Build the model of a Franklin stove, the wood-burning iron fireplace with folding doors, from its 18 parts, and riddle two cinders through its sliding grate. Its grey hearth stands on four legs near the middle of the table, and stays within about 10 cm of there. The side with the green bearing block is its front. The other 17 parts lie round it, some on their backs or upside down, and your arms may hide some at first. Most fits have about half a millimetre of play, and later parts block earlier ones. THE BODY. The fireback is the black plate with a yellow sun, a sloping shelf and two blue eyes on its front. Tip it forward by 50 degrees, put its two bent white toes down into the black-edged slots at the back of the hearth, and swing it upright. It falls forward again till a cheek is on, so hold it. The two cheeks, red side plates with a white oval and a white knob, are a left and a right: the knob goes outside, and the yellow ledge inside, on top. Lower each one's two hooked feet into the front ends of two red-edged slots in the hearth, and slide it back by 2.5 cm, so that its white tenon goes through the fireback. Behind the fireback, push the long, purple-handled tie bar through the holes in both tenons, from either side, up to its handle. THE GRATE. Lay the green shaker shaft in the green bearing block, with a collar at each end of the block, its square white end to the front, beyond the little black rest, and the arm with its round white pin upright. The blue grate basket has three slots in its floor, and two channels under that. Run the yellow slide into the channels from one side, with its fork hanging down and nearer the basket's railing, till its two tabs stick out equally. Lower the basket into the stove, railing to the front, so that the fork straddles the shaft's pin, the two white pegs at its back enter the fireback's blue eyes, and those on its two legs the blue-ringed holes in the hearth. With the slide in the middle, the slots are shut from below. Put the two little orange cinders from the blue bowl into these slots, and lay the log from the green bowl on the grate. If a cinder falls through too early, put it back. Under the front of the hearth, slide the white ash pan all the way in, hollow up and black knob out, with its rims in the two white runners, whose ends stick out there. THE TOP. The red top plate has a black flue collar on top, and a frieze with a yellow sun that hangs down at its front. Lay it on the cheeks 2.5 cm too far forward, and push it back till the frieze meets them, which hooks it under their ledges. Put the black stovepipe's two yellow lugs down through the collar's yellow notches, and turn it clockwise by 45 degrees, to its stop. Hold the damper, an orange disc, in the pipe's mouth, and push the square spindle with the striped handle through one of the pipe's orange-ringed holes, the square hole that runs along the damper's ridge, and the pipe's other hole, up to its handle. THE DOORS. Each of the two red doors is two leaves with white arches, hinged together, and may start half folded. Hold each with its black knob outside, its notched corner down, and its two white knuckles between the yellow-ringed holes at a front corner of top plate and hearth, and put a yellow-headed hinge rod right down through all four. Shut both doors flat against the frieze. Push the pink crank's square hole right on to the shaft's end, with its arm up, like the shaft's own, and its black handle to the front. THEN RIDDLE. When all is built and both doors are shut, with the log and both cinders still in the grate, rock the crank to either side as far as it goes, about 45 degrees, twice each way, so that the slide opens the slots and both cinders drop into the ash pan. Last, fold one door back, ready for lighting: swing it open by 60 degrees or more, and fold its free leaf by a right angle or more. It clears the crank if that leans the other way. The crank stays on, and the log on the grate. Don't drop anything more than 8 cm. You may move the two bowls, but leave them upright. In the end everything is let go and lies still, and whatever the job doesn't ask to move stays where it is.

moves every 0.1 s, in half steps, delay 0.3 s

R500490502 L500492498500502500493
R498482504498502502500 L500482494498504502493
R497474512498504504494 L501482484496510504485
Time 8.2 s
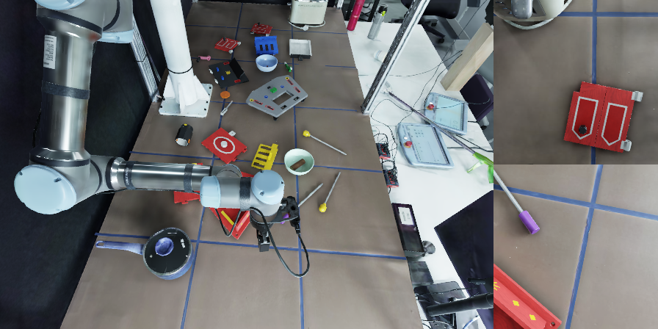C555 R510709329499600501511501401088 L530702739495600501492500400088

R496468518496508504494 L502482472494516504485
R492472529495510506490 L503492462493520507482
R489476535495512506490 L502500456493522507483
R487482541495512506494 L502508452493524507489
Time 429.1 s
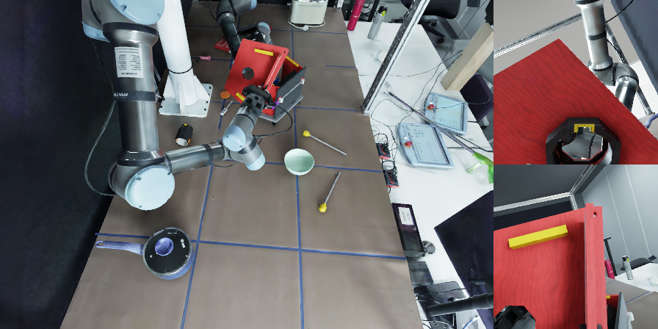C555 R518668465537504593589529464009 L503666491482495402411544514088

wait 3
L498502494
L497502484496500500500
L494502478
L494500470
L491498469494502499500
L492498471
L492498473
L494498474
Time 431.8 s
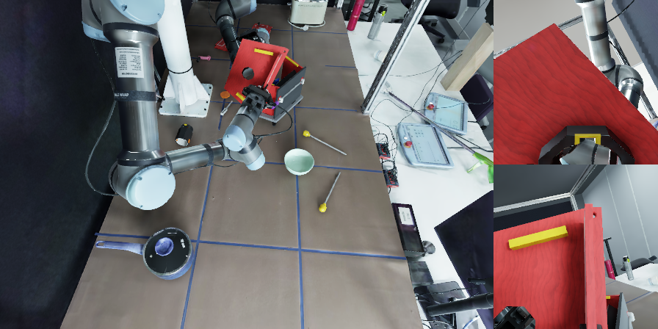C555 R518668465536504593589529464009 L502666482482492402412545513088

L497498488
L497498488
L497498488
L497498490
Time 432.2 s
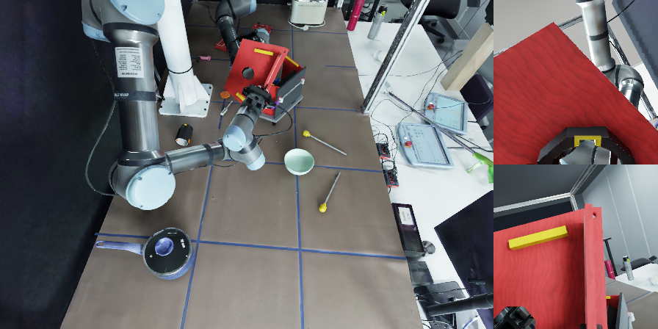C555 R518668465536504593589529464009 L502666481482492402412545513088

L495498492
L497498492
L498498494500500500460
L498500494500500500460
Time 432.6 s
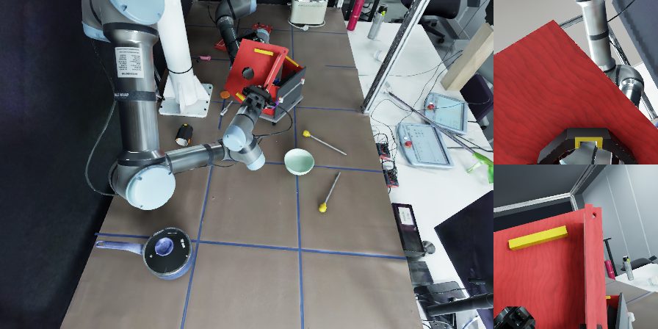C555 R518668465536504593589529464009 L502666480482492402412545513088

L498500496500500500460
hold
L500500500500500500460
L500500500500500500460
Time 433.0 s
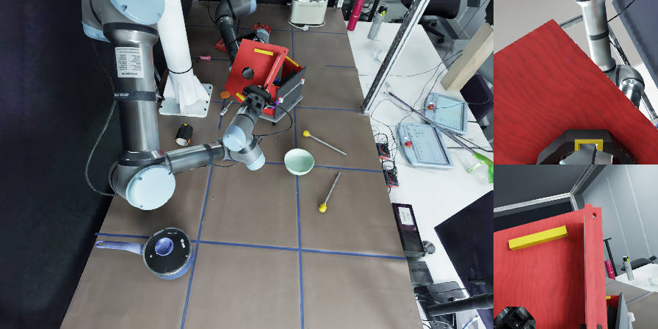C555 R518668465537504593589529464009 L501666480481492402412545513085

L500500500500500500460
hold
hold
hold
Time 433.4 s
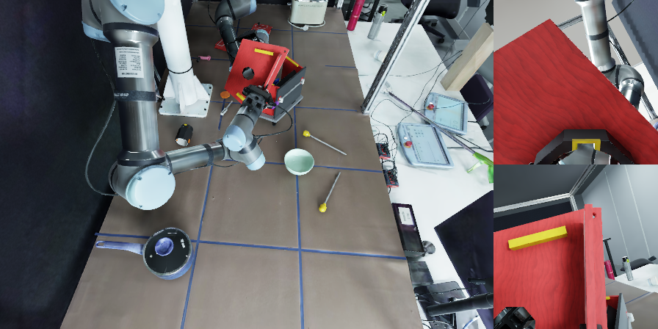C555 R518668465537504593589529464009 L501666480481492402412545513083

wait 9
R498500500500500500521
R498500500500500500521
R498500500500500500521
R498500500500500500521
R500502500500500500514
hold
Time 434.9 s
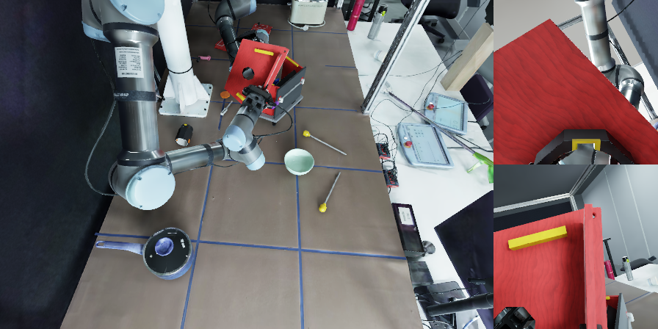C555 R518667465537504593589529464013 L501666479481492402412545513083

hold
hold
hold
hold
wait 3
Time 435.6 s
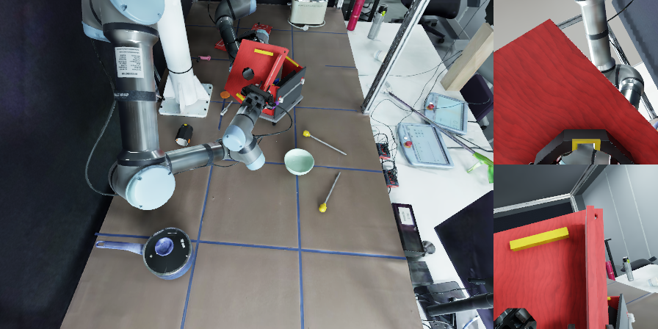C555 R518667465537504593589529464030 L501666479481492402412545513083

hold
R495498490
R490498479
R485498467
R485498465
R485496461
R485496459
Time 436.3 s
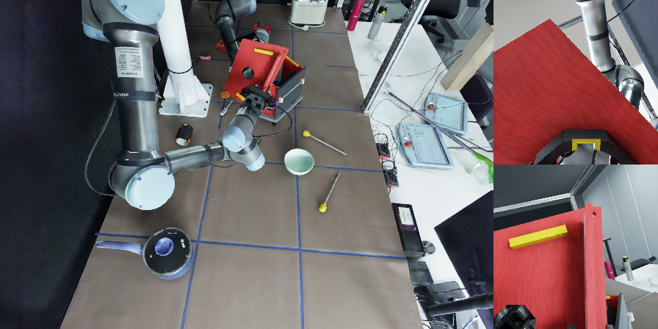C555 R517668464537504593589529464030 L501666479481492402412545513083

R482496457 L502492502507492509490
R482496455 L504486504511486517490
R478500458501502510506 L509480507520476528490
R477504460502504520506 L509478511527472536490
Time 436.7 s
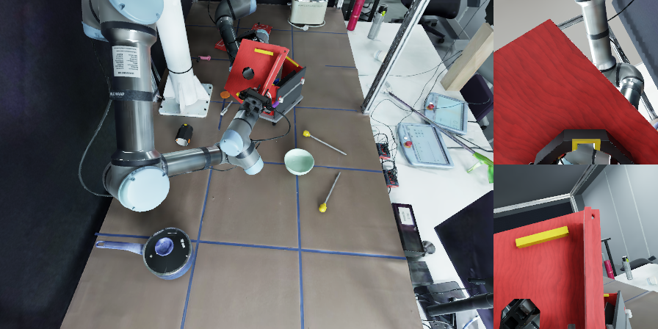C555 R516668460537504593589529464030 L501666480482492402412545513083

R471510466500506530511 L513480517531468540490
R466514475501506534511 L516480523534466541490
R465520485499506536511 L518484529534466543490
R461526491499506536509 L521486530534466543490
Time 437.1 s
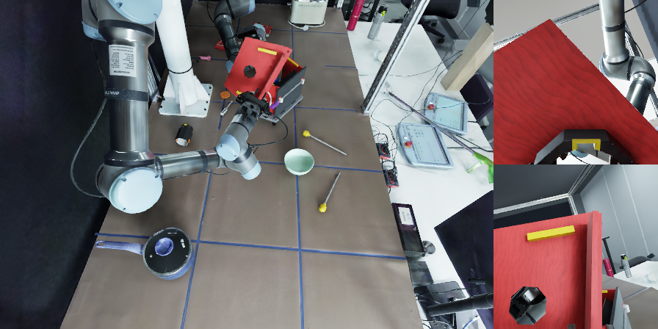C555 R513668455537505593587532463032 L503664480490498400407535508083

R460528497499506536509 L523488534536466545490
R460528501499508534508 L523490536536464545490
R460528503499508534508 L525492538536464545490
R460528505499508532506 L525494538536464543490
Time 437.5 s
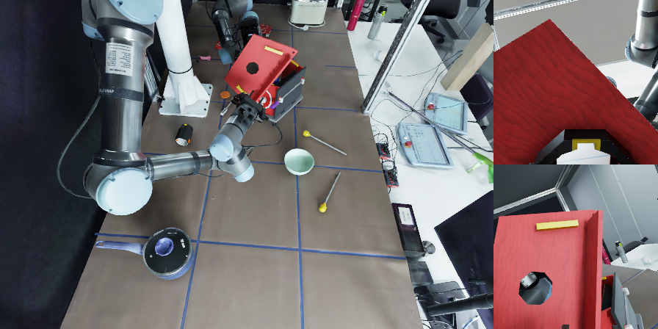C555 R509670452538510592581544461043 L505661483504512401402518498083

R460530507499508532507 L525496540536466543490
R463530509499508532506 L527498540534466541490
R463530509498508530506 L530498542534466541490
R463528509498508530505 L532498542533466539490
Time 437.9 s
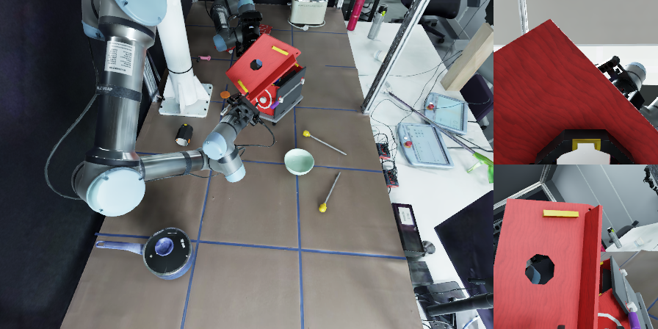C555 R505674453539516591574554459049 L508660487513526404401502487083

R461528511498508530506 L532498542533466539490
R461528511498510530505 L532500542533466539490
R461528511498510530506 L529496540531466540490
R461528513498510530505 L529496540531466540490
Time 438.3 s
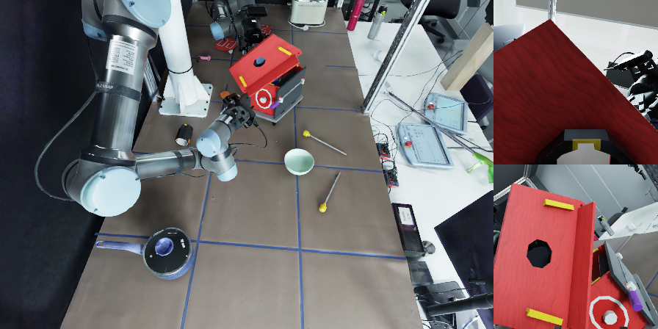C555 R500678454540522589563563456056 L512660492521545413405487470083

R461526513498510530506 L529498540531466538490
R461526513498510530505 L529500540531466538490
R461526513496512530505 L529500540531464538490
R459526513496512530500 L529502538531464538490
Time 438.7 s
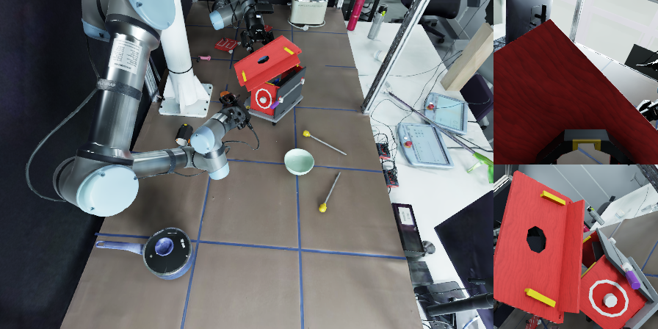C555 R495681455540528587553571453061 L516661497524560424414477455083

R459524513497512532505 L529502538531462540490
R459524513497512532500 L527504538531462540490
R459524513497514532505 L527506538531462540490
R461522513496514530505 L527508536531462540490
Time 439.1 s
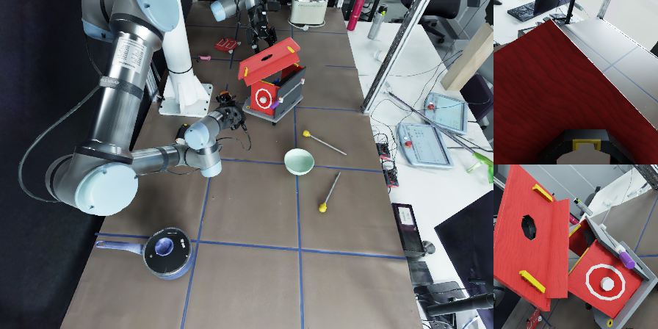C555 R491685457540534585541576450066 L520661502524573436426471439083

R469516511498510522500 L522508528525470530490
R471516510498510522500 L520508526522472528490
R473514510498510520500 L518508525520474526490
R475514510498510520500 L516508523520476524490
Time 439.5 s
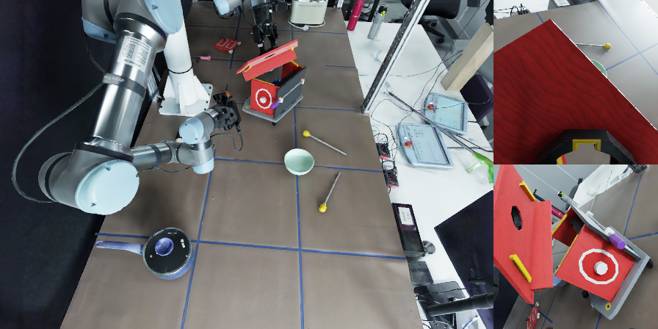C555 R486688458540540582528580447070 L523662507520584450441469425083

R475512508497510518500 L516510521518478525490
R475512508497510518500 L516510519518480523490
R477510508497508516500 L513510517516480521490
R479510508497508516500 L513508515516482519490
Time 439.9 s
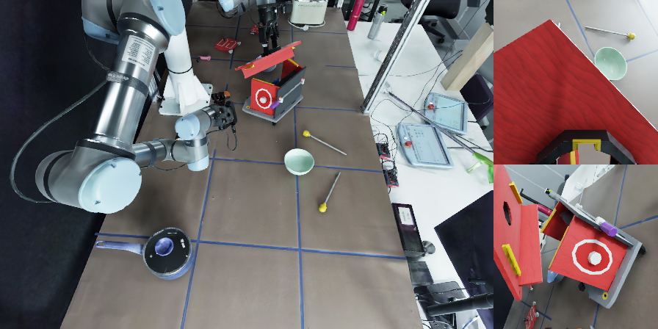C555 R482690460539545580519582445071 L526663510515590460454470416083

R481508508497508514506 L511508515513484517490
R482508505497506514506 L511506513513486515490
R484506505499506512506 L509506511511488513490
R484506505499506512506 L509506509509488511490
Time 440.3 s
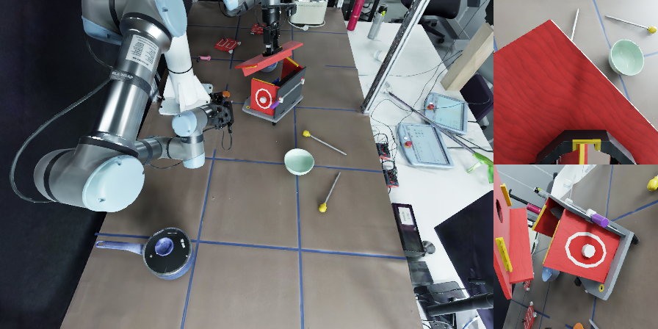C555 R480691460539548579512582444071 L527665513510594466462472412083

R486506505499506510500 L507506509509490511490
R488504505499506510500 L507506507507490509490
R490504503499504508500 L504504506507492509490
R490502503499504506500 L504504506507494507490
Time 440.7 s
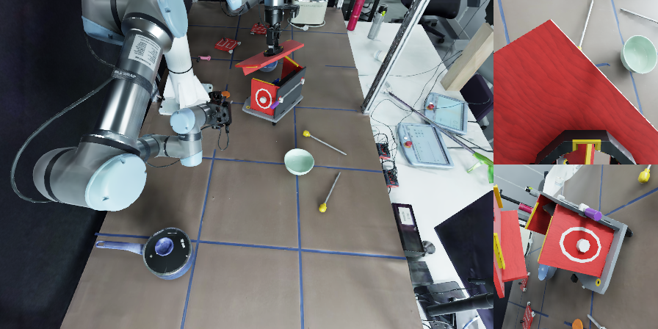C555 R478693461538551577505582443077 L529666515506596472470475408083

R490502503499504506500 L504502504505494508490
R492502503499504506500 L504502504504494506490
R492502503499504506500 L504502504504496506490
R492502503500504506500 L502502504504496506490
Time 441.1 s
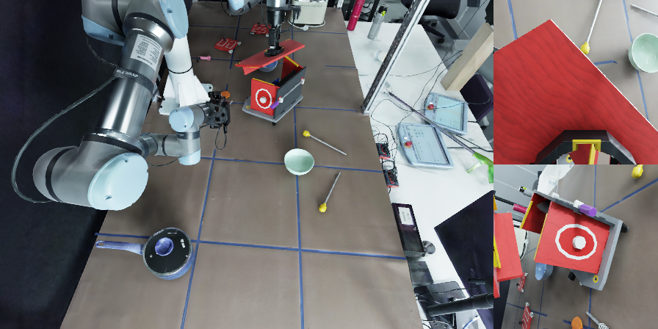C555 R476693462538553576501582442077 L529667516503597475474477406083

R492502503 L502502504504496506490
R492502503500502504500 L502502504504496506490
R492502503498502504500 L504504504504496506490
R492500503499502506500 L504504504504494506490
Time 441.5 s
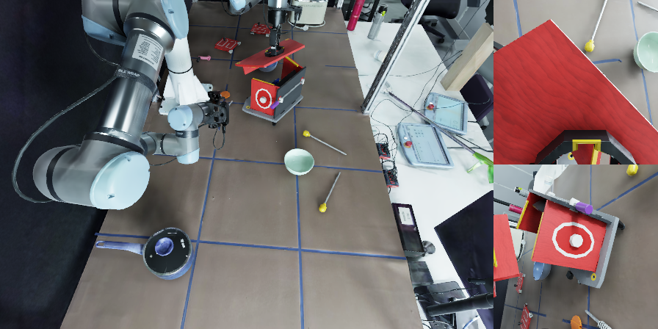C555 R475694462538554575499581442077 L530667516502597477476478405083

R492502503499504506500 L504504504504494506490
R494502502499504506500 L502502504504494506490
R494502502499504506500 L502502502502496504490
R496500502
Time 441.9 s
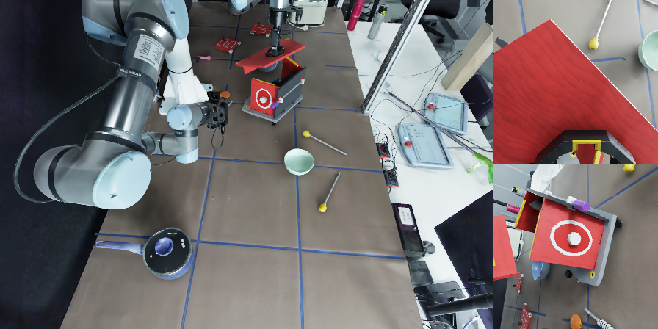C555 R474694462538555575496581442077 L530668517500598479478479405083

hold
hold
hold
hold
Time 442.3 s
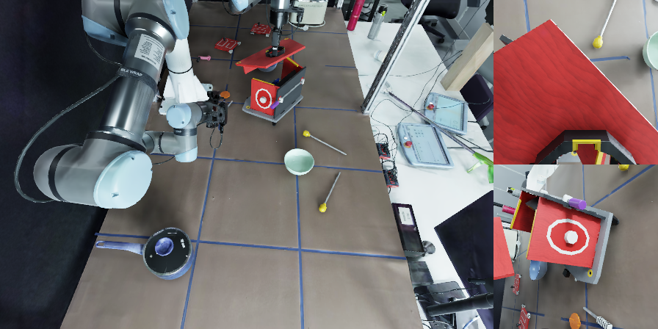C555 R474695462537556574494581441077 L531668518499598480480480404083

R490504503500504506505 L504506506507494507490
R479510508499508514505 L509512515511488513490
R469516511498512520507 L514520523516484519490
R463518511496516526507 L518526527518480521490
